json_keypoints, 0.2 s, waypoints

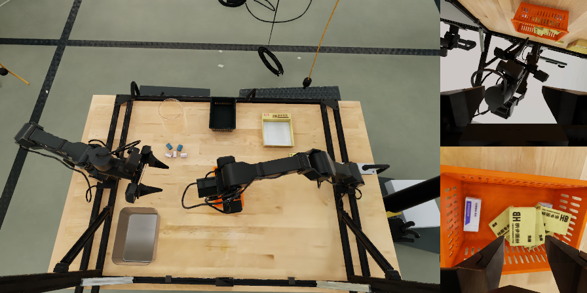R -46 -3 95, 23 4 -97, 96 16 23, 32. L -57 211 201, -15 -97 -21, 96 -10 -25, 80. Camera -295 25 1009, 40 0 -92, 2 -100 0
{"right": {"points": [-73.5, -8.7, 211.7, -71.2, -7.4, 88.9, -20.9, 0.8, 101.1]}, "left": {"points": [-38.8, 327.1, 225.2, -8.9, 206.2, 187.9, -105.0, 215.9, 213.2]}}

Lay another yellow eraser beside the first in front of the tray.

{"right": {"points": [-72.6, -8.8, 208.2, -70.2, -7.4, 85.4, -20.1, 0.7, 97.6]}, "left": {"points": [-38.9, 327.1, 225.2, -9.2, 206.2, 188.0, -105.2, 216.0, 213.2]}}
